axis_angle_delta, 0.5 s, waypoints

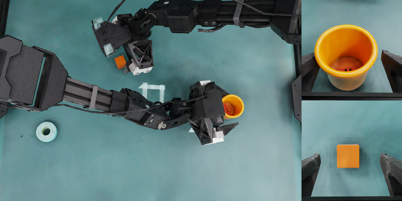R 113 83 29, -17 43 -89, 92 39 1, 67. L -27 -201 38, 16 -90 -41, -98 -18 0, 67. Camera -178 10 779, 23 -1 -97, 1 -100 1

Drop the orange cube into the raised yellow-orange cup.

right position: -0.3 0.3 -0.8; rotation: -0.86 0.38 0.32 0.8; gripper: 1.2
left position: 0.5 0.1 -0.5; rotation: 0.74 0.04 0.67 0.5; gripper: 1.2
